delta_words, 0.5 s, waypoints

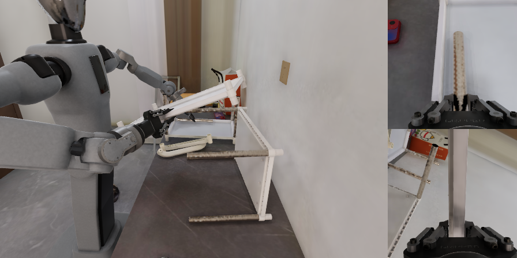R -72 257 712, 53 -7 85, -38 -91 16, 21. L 4 592 1481, 61 79 -5, -9 1 -100, 21. Camera 646, 0 41 91, 100 0 0

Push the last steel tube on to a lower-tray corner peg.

R right 0 tipaway 0 close 21 L left 9 up 91 away 11 tipaway 18 cw 28 tipright 5 close 21
